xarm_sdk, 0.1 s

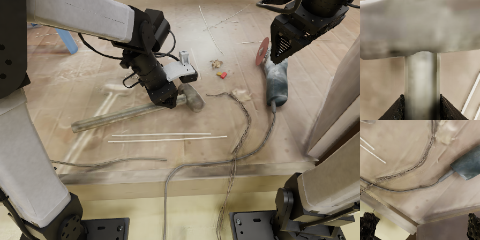R 282 -234 244, 16 12 -98, 60 -80 0, 79. L 327 13 67, 12 -32 -94, -94 -34 -1, 28. Camera -78 -10 483, 63 0 -78, -4 -100 -3
right.set_servo_cartesian([281.7, -234.5, 244.0, -179.9, -11.9, 36.6])
right.set_gripper_position(713)
left.set_servo_cartesian([326.7, 12.6, 67.0, -179.7, -19.7, -70.4])
left.set_gripper_position(256)

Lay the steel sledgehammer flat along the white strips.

right.set_servo_cartesian([281.5, -234.4, 244.1, -180.0, -11.9, 36.5])
right.set_gripper_position(722)
left.set_servo_cartesian([300.9, -2.1, 97.1, -177.4, -28.8, -84.6])
left.set_gripper_position(0)
